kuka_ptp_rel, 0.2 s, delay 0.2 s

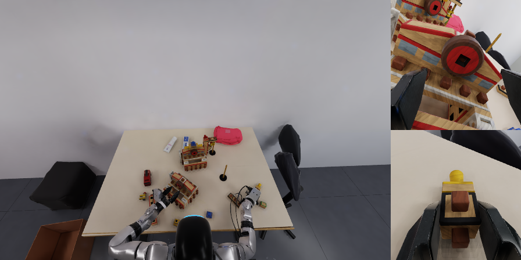R joints -24 -41 2 27 50 3 -30, 353 -397 29, 73 -63 -26, -65 -76 1, 31. L joints -23 75 -45 -21 -94 -21 -10, 303 115 130, 78 -62 -1, -54 -68 50, 72. Camera -61 -8 1004, 70 1 -72, 2 -100 1

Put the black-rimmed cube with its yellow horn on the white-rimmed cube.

R: PTP_REL {A1 0.63, A2 -1.80, A3 -0.85, A4 -3.89, A5 1.77, A6 2.93, A7 -2.00}
R: GRIP(0.0)
L: GRIP(72.1)
